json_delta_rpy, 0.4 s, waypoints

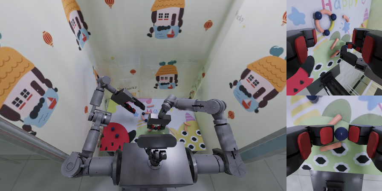R 383 -56 61, 11 11 -99, -6 -99 -12, 4. L 526 91 180, -9 -64 -77, -16 -75 64, 106. Camera -124 56 1162, 65 -1 -76, -2 -100 0

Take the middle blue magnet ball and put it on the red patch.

{"right": {"position": {"x": -16.0, "y": 8.6, "z": -7.3}, "rotation": {"roll": 2.7, "pitch": 8.8, "yaw": -16.0}, "grip": 0.00}, "left": {"position": {"x": 0.4, "y": 2.3, "z": -1.8}, "rotation": {"roll": 0.0, "pitch": 0.1, "yaw": 0.1}}}
